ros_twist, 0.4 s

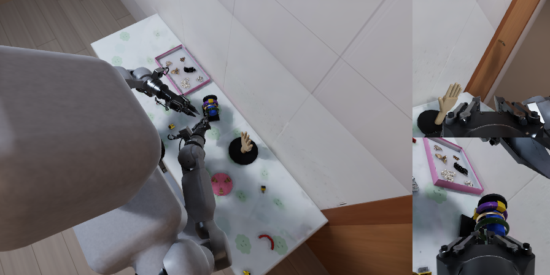R 394 254 106, 64 58 -50, 75 -33 57, 12. L 324 225 256, 34 -94 -4, -82 -32 48, 25. Camera 107 -174 1105, 21 31 -93, 83 -56 0

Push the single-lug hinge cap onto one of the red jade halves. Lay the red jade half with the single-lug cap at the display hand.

right_twist: {linear: {x: -0.004, y: -0.005, z: 0.021}, angular: {x: 0.00, y: 0.00, z: 0.00}}
right_gripper: {position: 0.011}
left_twist: {linear: {x: -0.001, y: -0.001, z: -0.001}, angular: {x: 0.00, y: 0.00, z: 0.00}}
left_gripper: {position: 0.025}
